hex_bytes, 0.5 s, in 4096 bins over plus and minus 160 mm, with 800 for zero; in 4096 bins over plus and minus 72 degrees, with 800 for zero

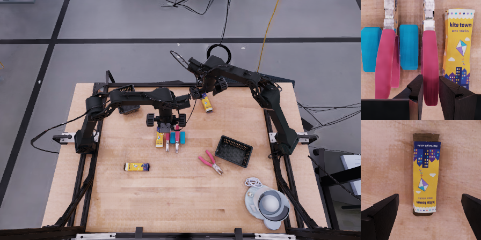R 128 961 561, 4 100 -2, 94 -3 33, 61. L -72 969 393, -1 99 -16, -100 -1 1, 15. Camera 1034, -1 91 41, 100 1 0

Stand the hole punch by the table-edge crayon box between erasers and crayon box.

80080080080080080045D7F77A7826800800800FFF
